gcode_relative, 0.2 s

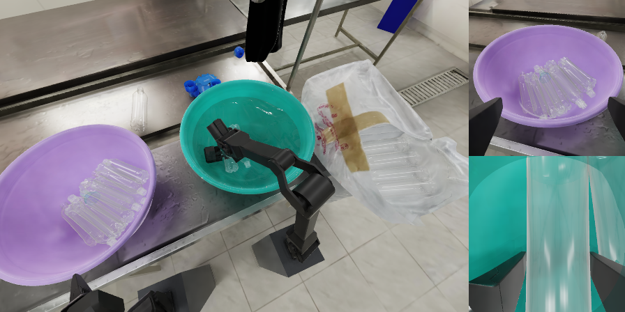R 414 -134 36, 42 -6 -90, -16 -99 -1, 49. L 91 260 374, 85 28 -44, 31 -95 -1, 86. Camera 49 -19 716, 44 -17 -88, -36 -93 0

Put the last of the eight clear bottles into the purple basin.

T1 G91 G1 X-1.4 Y0.4 Z7.7 A0.0 B-0.1 C0.0 S36.6
